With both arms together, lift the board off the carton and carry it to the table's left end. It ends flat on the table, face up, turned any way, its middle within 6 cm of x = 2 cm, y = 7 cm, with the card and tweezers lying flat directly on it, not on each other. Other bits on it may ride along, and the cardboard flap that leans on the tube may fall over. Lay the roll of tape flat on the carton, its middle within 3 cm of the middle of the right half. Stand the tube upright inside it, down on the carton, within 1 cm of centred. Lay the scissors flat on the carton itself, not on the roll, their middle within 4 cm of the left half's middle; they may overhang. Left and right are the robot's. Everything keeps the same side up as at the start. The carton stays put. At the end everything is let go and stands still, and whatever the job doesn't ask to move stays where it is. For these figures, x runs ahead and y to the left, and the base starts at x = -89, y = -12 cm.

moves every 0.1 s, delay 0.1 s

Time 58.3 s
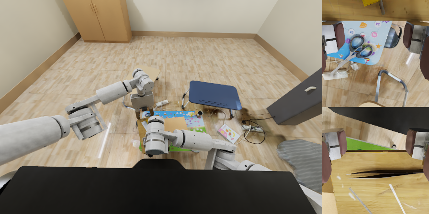C554 R497709299501600499402501478101e571625283 L468707374499600500403500477101e413601314 E500554

R488501498500504500500 L501503499500504499500e503506496
R490503498500503500500 L502506497500503500500
R492505498501502500500e499493507 L501507498500503500500
R495508500e503493510 L502509498
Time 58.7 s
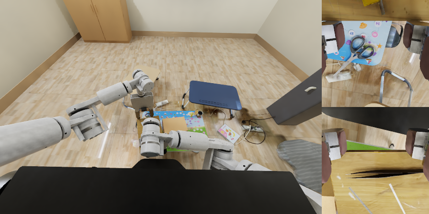C554 R493711297501600499401501484101e568623283 L468709374500600500401500483101e414603313 E500554

R498510503501500500500 L501511498
R499511502 L500513498
R499512501 L501514498
R500513501e505497506 L501514498
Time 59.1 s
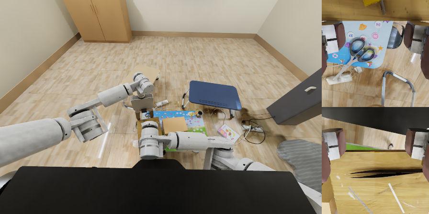C554 R492715297501600499401501484101e569622285 L468713374500600501401500483101e414604312 E500554

R500513501e505495508 L501514498
R501513503 L501514498
R500513502 L501514498
R500513502 L501515498
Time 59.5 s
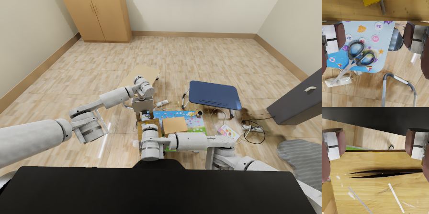C554 R492721297501600499401501485101e570622286 L468720374500600501401500483101e415605311 E500554

R500513502 L501514499
R500513501e503498504 L501514498
R500513501e503497505 L501514498
R501513503 L501514498e510501496
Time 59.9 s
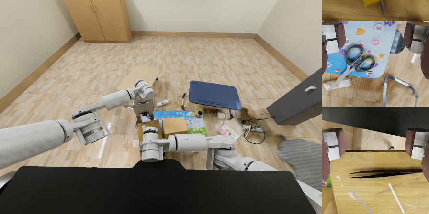C554 R492727297501600499401501485101e571623286 L468726374500600501401500483101e417606310 E500554

R500513502 L501514499
R500513502 L502514498
R501513502 L501513498
R500512501 L501513498
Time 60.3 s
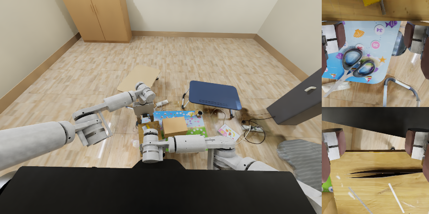C554 R492732297501600499401501485101e571623285 L468731374500600501401500483101e419606309 E500554

R500511501e501497503 L501512498
R500509501e501496504 L501510499
R501507502 L501509499
R501505500 L500506501
